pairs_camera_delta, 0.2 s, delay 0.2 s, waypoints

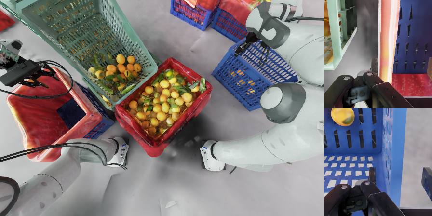R 532 -378 722, 3 29 96, -81 56 -15, 55. L -601 -139 569, 2 29 96, -72 67 -19, 60. Camera 915, -2 -29 -96

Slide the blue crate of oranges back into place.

R: position x=+3 y=+6 z=+26 rotation rx=+0.1 ry=-0.3 rz=-0.5 grip=+1 | L: position x=+0 y=+0 z=+0 rotation rx=-0.1 ry=+0.1 rz=+0.1 grip=+1
